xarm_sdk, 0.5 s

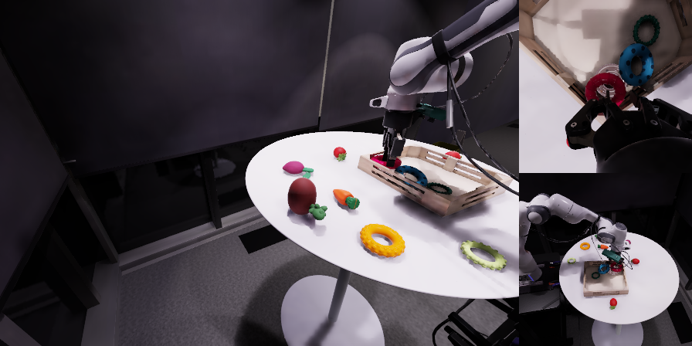R 631 -103 56, -10 4 -99, -71 70 10, 50. Camera 275 565 378, 77 -40 -49, -47 -88 -3
arm.set_servo_cartesian([630.9, -103.3, 56.4, 174.1, -2.4, -134.4])
arm.set_gripper_position(480)

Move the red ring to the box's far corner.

arm.set_servo_cartesian([628.3, -102.3, 49.2, 174.9, -1.9, -134.4])
arm.set_gripper_position(406)
